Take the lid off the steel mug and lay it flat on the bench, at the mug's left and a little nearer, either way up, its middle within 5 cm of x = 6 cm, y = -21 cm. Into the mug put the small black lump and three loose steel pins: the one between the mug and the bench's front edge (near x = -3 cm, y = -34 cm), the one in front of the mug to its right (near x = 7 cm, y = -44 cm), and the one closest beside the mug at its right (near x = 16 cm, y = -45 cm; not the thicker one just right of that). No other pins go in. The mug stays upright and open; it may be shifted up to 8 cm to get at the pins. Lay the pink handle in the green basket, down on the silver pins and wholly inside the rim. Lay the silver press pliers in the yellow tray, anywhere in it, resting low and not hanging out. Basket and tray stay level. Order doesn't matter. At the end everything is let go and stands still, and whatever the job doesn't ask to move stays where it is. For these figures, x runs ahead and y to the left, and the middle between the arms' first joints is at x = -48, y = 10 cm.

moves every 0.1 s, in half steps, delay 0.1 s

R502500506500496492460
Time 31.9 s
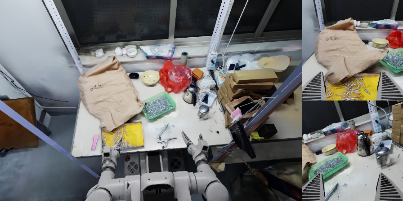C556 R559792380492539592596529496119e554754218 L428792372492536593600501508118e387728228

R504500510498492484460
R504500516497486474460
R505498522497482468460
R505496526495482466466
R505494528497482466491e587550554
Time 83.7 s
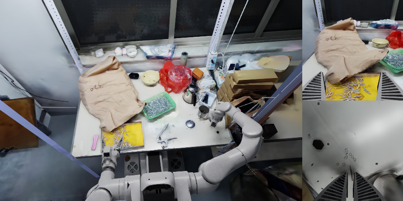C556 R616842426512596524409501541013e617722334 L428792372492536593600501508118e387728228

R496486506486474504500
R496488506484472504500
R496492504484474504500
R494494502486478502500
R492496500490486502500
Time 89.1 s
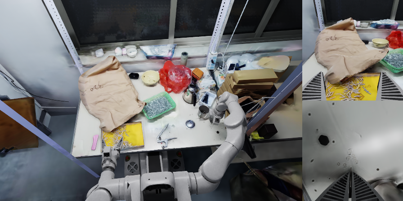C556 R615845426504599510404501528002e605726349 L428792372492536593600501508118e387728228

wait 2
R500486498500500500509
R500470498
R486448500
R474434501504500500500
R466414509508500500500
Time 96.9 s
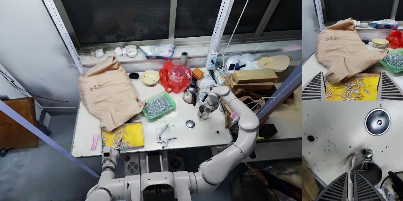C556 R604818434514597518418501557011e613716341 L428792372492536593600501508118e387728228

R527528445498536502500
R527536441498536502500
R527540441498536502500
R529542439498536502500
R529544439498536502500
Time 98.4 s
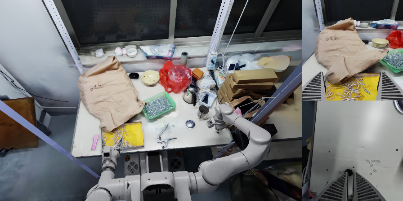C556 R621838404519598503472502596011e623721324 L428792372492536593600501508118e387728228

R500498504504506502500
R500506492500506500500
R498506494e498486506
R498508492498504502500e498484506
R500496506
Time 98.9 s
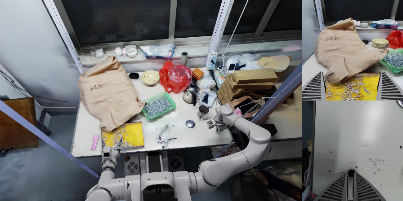C556 R621839403519598503476502597011e623719324 L428792372492536593600501508118e387728228

R500498504502502500500
hold
hold
hold
hold
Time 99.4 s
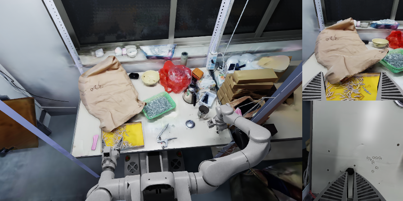C556 R622839403519598503477501597011e623718324 L428792372492536593600501508118e387728228

hold
hold
hold
R502506498500502500525
R506510498500502500525
R508512498500500500514
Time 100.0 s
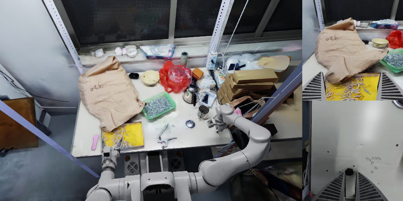C556 R622839403519598504478501597033e622718324 L428792372492536593600501508118e387728228

R506510498
R502510496e496488510
R504512496e496486512
R500500512
R498502508
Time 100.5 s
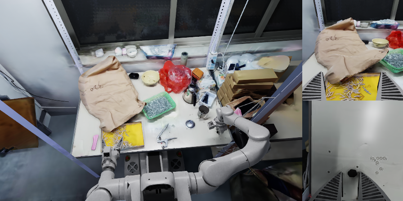C556 R623842402519598503478501598035e622717325 L428792372492536593600501508118e387728228

hold
hold
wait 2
R500504500
R500506500
R500506500
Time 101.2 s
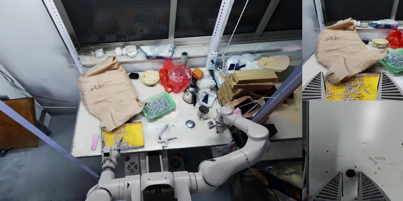C556 R623843403519598504478501597035e622717326 L428792372492536593600501508118e387728228

R498506502
R498504502
Re496488510
Re496488510
R500500500
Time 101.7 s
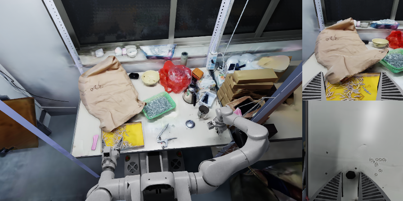C556 R623844402519598503478501597035e622717326 L428792372492536593600501508118e387728228

R500500500
R504506494
hold
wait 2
R502500502500500500495
R502500500500500500495
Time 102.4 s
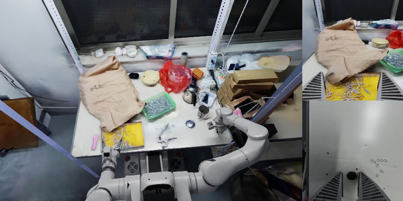C556 R623844402519598503477501597034e622717326 L428792372492536593600501508118e387728228

R500500500500500500490
R500500502500500500490
R500500502500500500490
R500500500500500500490
R500500500500500500491
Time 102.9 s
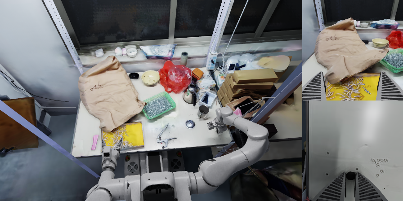C556 R623844402519598503478501597020e622717326 L428792372492536593600501508118e387728228

R500498500500500500495
R500498500500500500495
R498484502500500500495
R498468504500500500505
R489456524500494500500
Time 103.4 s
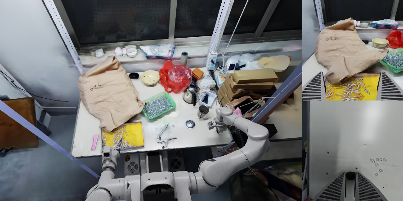C556 R623842403519598503478501597020e622717326 L428792372492536593600501508118e387728228

R479452541500490500500
R467440563502486498500
R462434571502484498500
R458432577502478498500
R456434577502474498500
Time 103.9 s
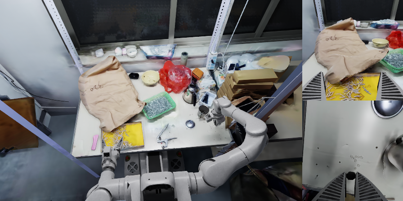C556 R616829415520598506467501594020e619712333 L428792372492536593600501508118e387728228

R458450571500476498500
R463462563500478498500
R467474553500480498500
R467484549500482498500
R469494545500484498500
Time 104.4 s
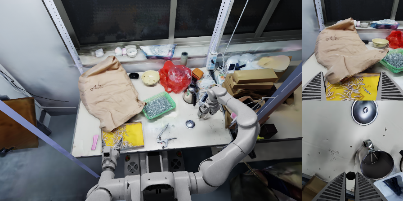C556 R607817434520597512448500585020e611708344 L428792372492536593600501508118e387728228

R473498537500486498500
R477500531498490500500
R486500516
R488504512500496500500e484494514
R488502514500494500500e484494514
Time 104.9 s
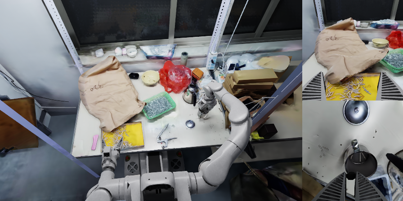C556 R603817440520597513442501581020e605709350 L428792372492536593600501508118e387728228

R486496520500494500500
R488498516500496500500
R488502510
R490502506
R490502506500498500500
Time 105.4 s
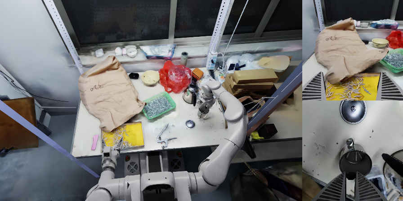C556 R601817444520597514439501579020e602709353 L428792372492536593600501508118e387728228

R490502508500496500500
R490502510
R494502506
R494502502
R494500500
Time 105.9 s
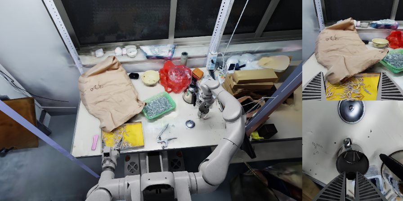C556 R600817445520597514438502578020e600710354 L428792372492536593600501508118e387728228

R496500500
hold
R496500500
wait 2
R492518500
R490536500
R494548498
R502544500
R504538500
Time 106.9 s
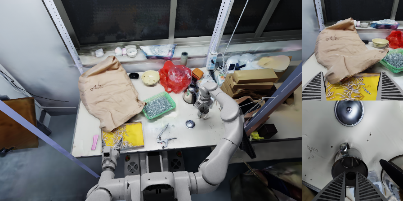C556 R598824445519597514438501578020e599713355 L428792372492536593600501508118e387728228

R504522500
R504518500
R504518502
R506518502
R506512502
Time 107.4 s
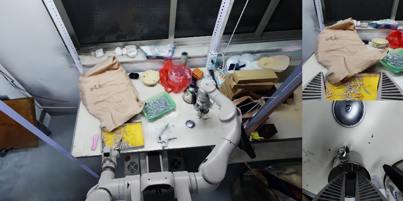C556 R598830445519597514438501578020e598716356 L428792372492536593600501508118e387728228

R506512500
R504512502
R506512502
R506510502
R506508502
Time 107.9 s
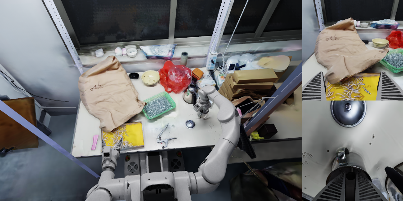C556 R598833445519597514438501578020e597718356 L428792372492536593600501508118e387728228

R506506502
R504502502
R504500502
R504500502
R506500502
R506500502
hold
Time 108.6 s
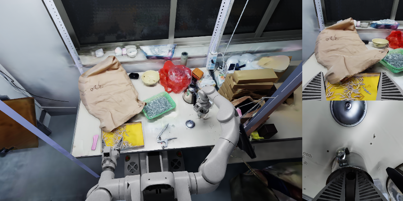C556 R598833445519597514438501578020e597718356 L428792372492536593600501508118e387728228

hold
hold
R500500500500498500514
R500500500500498500506
hold
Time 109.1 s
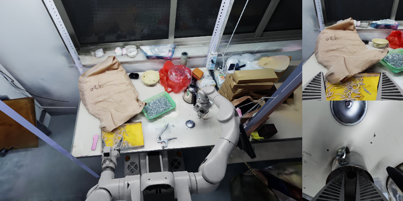C556 R599833445520597514437501578025e597719356 L428792372492536593600501508118e387728228

hold
hold
hold
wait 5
R500480500
R500462500
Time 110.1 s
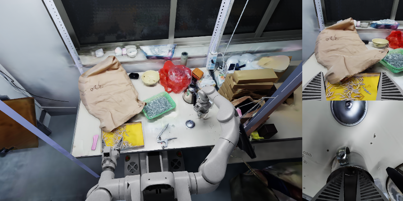C556 R598833445519597514437501578025e597718356 L428792372492536593600501508118e387728228

R504438500
R504424498
R500428500
R498440498
R498458494
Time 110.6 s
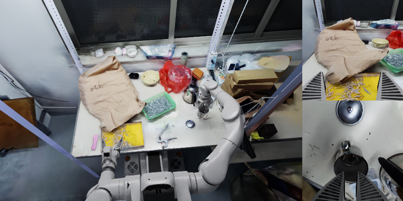C556 R598818446520597515437501577025e600710354 L428792372492536593600501508118e387728228

R500468494
R500478494
R500482494
R500490494
R500496496
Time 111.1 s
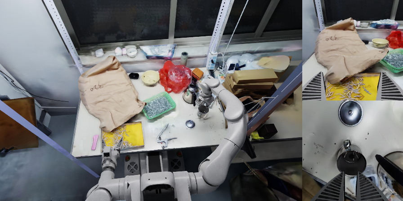C556 R598812445520597515436501577025e601707353 L428792372492536593600501508118e387728228

hold
hold
hold
hold
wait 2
L484514500496502500460
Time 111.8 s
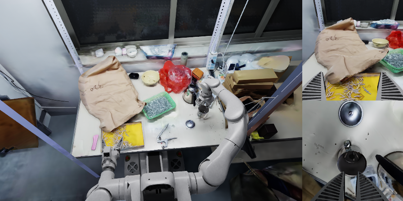C556 R598811444519597514437501578025e602706353 L428792372492536593600501508118e388728227

L466528503490502500460
L452546501484502500460e517498478
L448552499482504498483e521506475
L446542501484502498493
L446542503484502500500
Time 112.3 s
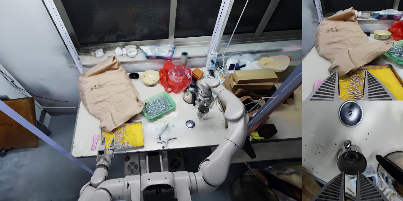C556 R598812444519597514437501578025e602706353 L419800373495546589600501505056e389727225

L446548503484502500500e504522500
L450546503486502500500e508530500
L444542507486502498500
L442544507486504498500
L448544505486504500500e487516522
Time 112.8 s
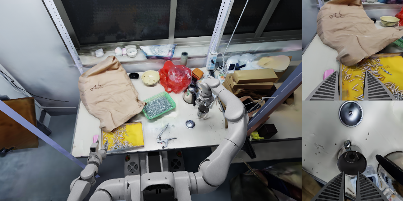C556 R598812444519597514437501578025e602706353 L404812374498558581600501502056e388729227

L448546505484502500500e487518526
L444544509484502500500
L448540509486504500500
L454536507486504500500
L460532505488504498500
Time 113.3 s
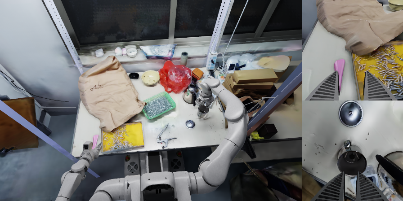C556 R598812444519597514437501578025e602706353 L392823374499568573600501500056e384730234

L468526505490502498500
L474520503492502500500
L486510504
L488508502496500500500
L486510500496500500500
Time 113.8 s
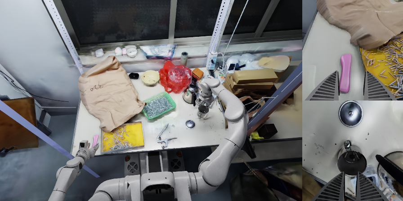C556 R598812444519597514437501578025e602706353 L385828375501573569600501498056e380729240

L486512502496502500500
L488510502
L490508500496500500500
L496506500
L496506500
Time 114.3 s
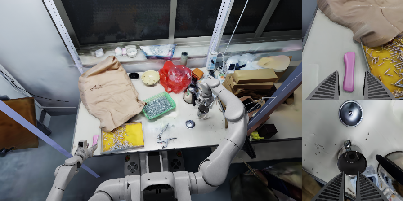C556 R598812444519597514437501578025e602706353 L383830375501575567600501498056e379729243

L492506500
L492508500498502500500
L494504502
L496502502
hold
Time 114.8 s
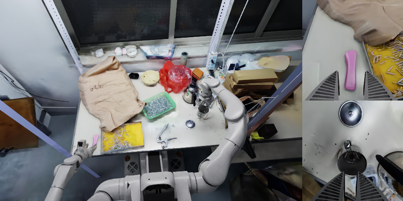C556 R598812444519597514437501578025e602706353 L381831375502576565600500497056e378729244

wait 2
L498512518
L499524536
L495510530
L495506530
L499516528
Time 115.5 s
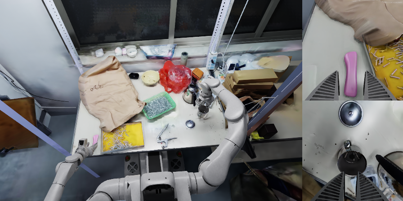C556 R598812444519597514437501578025e602706353 L381836379502576565600501496056e377730249

L497512528
L497508524
L498510518
L498510514
L498504508
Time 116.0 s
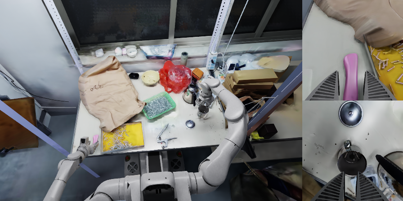C556 R598812444519597514437501578025e602706353 L381840384502576565600501496056e375732255

L498502506
L498506506
L496506506
L496504506
L498506506
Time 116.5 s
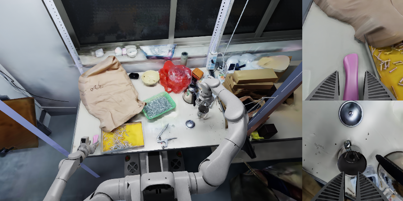C556 R598812444519597514437501578025e602706353 L381842385502576565600500497056e375732257

L498504504
L496502504
L498502502
L498500502
L496498502
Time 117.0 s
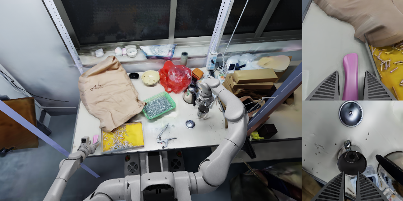C556 R598812444519597514437501578025e602706353 L381843386502576565600500497056e375733258

hold
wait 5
L500500500500500500460
L500500500500500500460
L500500500500500500463
L500500500498500500474
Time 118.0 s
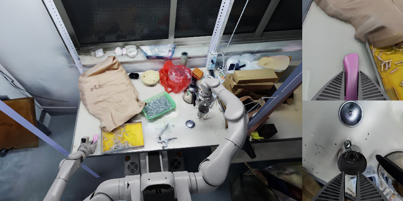C556 R598812444519597514437501578025e602706353 L381843386502576565600500497027e375733258

L500500500498500500474
L502502498500500500474
L502478498
L502452500
L530440495
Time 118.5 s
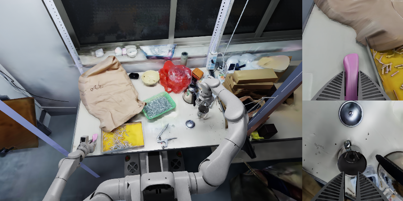C556 R598812444519597514437501578025e602706353 L380836387501575566600501497027e375732257

L554434491
L572458492496504498490
L578486494498506498490
L578490500
L550492501
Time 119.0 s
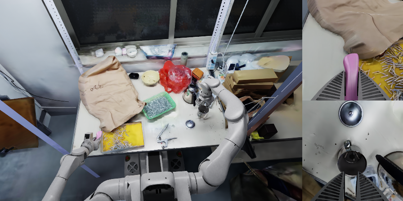C556 R598812444519597514437501578025e602706353 L393827387502576565600500496027e375730255

L550492503
L566494500498504500490
L578488504
L548490505
L550486507
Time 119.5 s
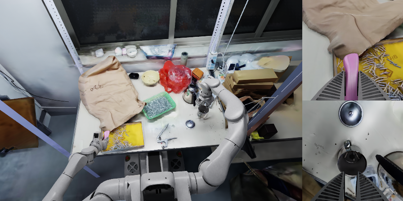C556 R598812444519597514437501578025e602706353 L407826387503576565600500494027e374731259

L566488506500504500490
L578484508502506500490
L546486509
L548488513
L564490514500504500490
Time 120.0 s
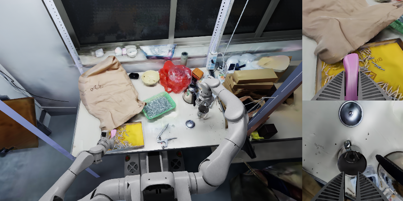C556 R598812444519597514437501578025e602706353 L421824387504576565600501493027e373731266

L575482524e496500566
L545482521e501516536
L541470537506504500490
L557486533502506500490
L563474545504506502490e504524572
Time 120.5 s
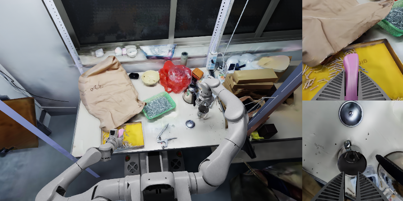C556 R598812444519597514437501578025e602706353 L436825389507578563599499490027e373732279

L531462547508504502490e507544530
L543460555508506498490
L553488543502506500490
L559476559504506500490
L537474545506504498490
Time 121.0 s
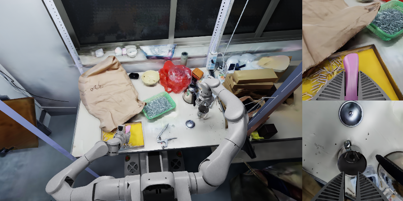C556 R598812444519597514437501578025e602706353 L447823398509577563599501485027e375741292

L539478541504504498490
L551494541500506500490
L561488551502506500490e516480590
L533478541e503462562
L519460560508500502490
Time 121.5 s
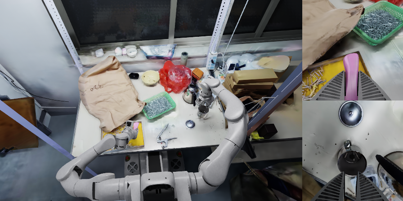C556 R598812444519597514437501578025e602706353 L461823405513577562598499481027e380746308

L541482551504504500490
L550468567506504500490e526472577
L535482541e517476554
L531468553506502500490
L547486549502504500490
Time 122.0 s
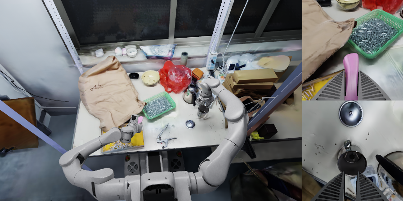C556 R598812444519597514437501578025e602706353 L469821415514577563598501478027e384739323

L559486555502506498490
L537484539e525508529
L537496533500506500490e527508527
L545506541500510502490
L555500553500512500490
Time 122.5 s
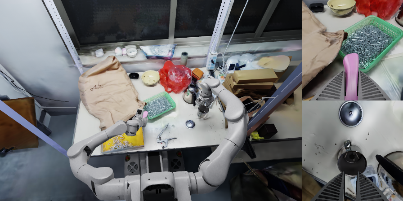C556 R598812444519597514437501578025e602706353 L479820426516576563597500474027e392739333

L535498533500506500490
L531500535502508500490
L537506547500512500490
L543504557500514500490e543478543
L529500535500508502490
